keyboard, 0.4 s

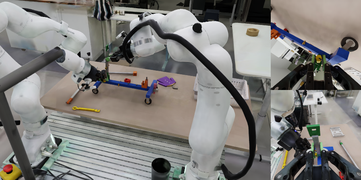R -151 610 1246, -86 42 28, 30 -1 95, 15. L -182 742 1226, 53 69 49, -85 46 26, 19. Camera 829, 0 55 83, 100 0 0

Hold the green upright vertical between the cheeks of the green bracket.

R> x15 L> a1 s2 e1 z13
